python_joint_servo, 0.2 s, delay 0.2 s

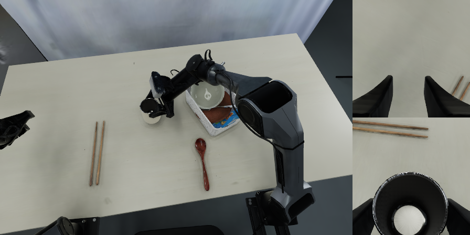R joints 25 128 -90 58 58 -105, 368 33 96, -11 72 -68, 99 11 -4, 66. L joints 29 75 -49 -13 44 3, 288 410 184, 48 10 -87, 49 -86 17, 30. Camera -8 -2 718, 46 -6 -89, -14 -99 0
right.servo_j([0.438, 2.243, -1.573, 1.014, 1.018, -1.828])
right.gripper.move(0.066)
left.servo_j([0.505, 1.317, -0.860, -0.232, 0.761, 0.049])
left.gripper.move(0.030)

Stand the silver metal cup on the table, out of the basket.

right.servo_j([0.429, 2.303, -1.577, 1.102, 1.009, -1.965])
right.gripper.move(0.026)
